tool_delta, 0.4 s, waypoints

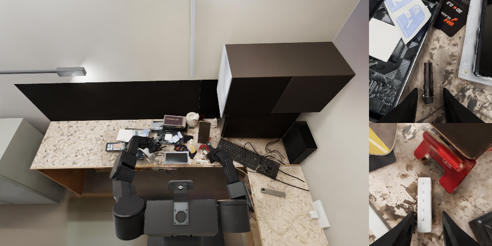R 150 1294 611, -34 83 44, 80 1 60, 35. L -203 1294 675, 62 77 16, 26 0 -97, 32. Camera 1310, -2 82 57, 100 2 0

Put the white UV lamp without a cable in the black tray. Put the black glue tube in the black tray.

R502496502500501499501 L499499500500500500499
